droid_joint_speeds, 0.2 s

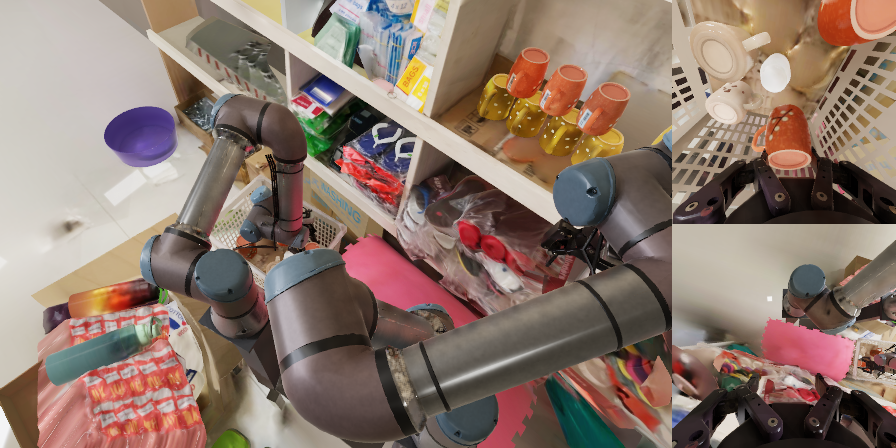R joints 45 -125 105 -70 -90 -45, 253 -344 1077, 0 0 -100, -1 100 0, 88. L joints 100 -15 117 -189 -128 95, 411 325 375, 6 -62 -79, 99 12 -2, 63. Camera -248 -144 1723, 49 28 -82, 49 -87 0

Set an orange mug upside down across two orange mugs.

[0.00, 0.00, 0.00, 0.00, 0.00, 0.00, 0.00, -0.10, -0.61, 0.38, 0.09, 0.12, -0.32, 0.74]
